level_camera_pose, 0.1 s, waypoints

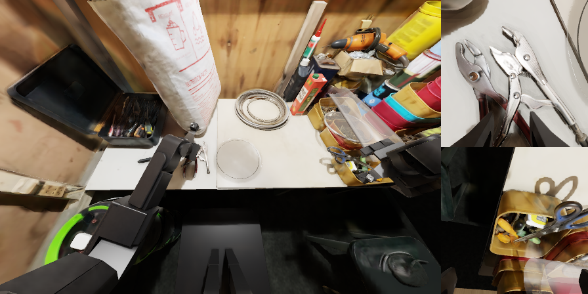R 510 362 135, 41 90 14, -31 0 95, 99. L -112 494 271, 18 90 39, 91 0 -41, 29. Base. Camera 568, 2 86 51, 100 -2 0
R627591284541590514469500595099 L472624318518590539591500459029 B500500500

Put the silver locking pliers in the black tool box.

R627591284541590515469499595099 L472632320518590539591500459030 B499500500
